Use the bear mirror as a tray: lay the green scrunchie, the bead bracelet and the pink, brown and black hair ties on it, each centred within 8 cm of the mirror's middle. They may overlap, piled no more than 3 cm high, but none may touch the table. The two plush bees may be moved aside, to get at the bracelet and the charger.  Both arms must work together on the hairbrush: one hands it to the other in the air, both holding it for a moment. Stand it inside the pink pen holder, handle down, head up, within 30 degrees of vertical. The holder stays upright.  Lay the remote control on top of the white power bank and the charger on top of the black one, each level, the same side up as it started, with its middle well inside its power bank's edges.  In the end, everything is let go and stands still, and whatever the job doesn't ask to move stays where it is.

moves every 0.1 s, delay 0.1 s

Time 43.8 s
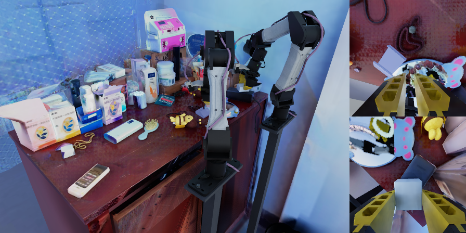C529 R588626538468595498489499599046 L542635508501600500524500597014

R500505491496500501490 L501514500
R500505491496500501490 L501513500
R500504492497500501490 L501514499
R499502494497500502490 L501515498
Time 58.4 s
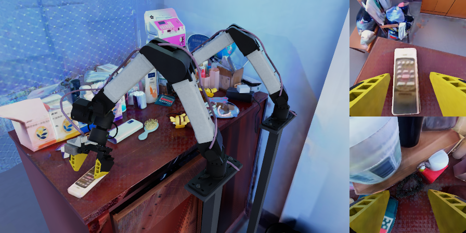C529 R508637549490571570599499515075 L433637395471575440411502545076

R503512502 L503512500
R504513501 L503512500
R506515501 L503512500
R506517500 L505514500
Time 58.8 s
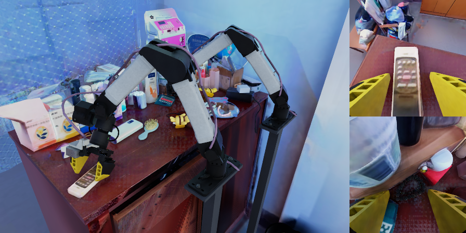C529 R508639550490571570599500514075 L434639395470574440411500545076

R506518501499498497500 L506515500
R506518501499498498500 L505515500
R507517500499498497500 L505514500
R507516499498498497492 L504512500
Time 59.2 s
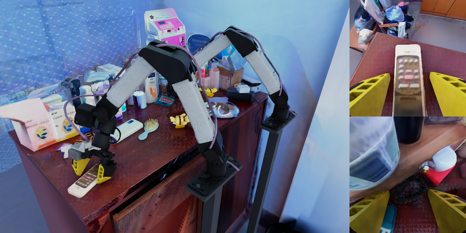C529 R508641551489570571599501514075 L435641395470574440411500545076

R507516499498498497492 L504511500
R508516499497499496491 L503509500
R508516497497499496495 L503509500
R509515497497499495500 L504509500
